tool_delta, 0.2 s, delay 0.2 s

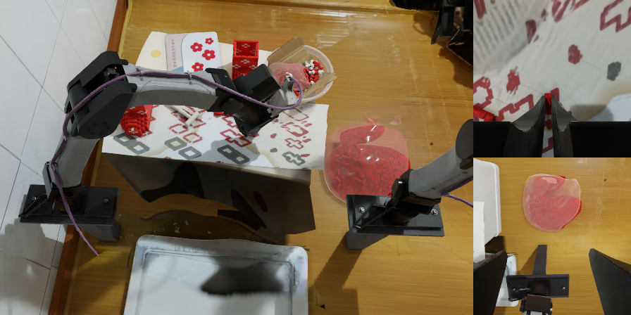R 450 563 519, 2 88 48, 100 -1 -3, 87. L 55 849 459, 45 87 18, 35 1 -93, 6. Camera 868, 1 91 41, 100 -1 0

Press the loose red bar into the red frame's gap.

R500500500500500500500 L529477447499505502494
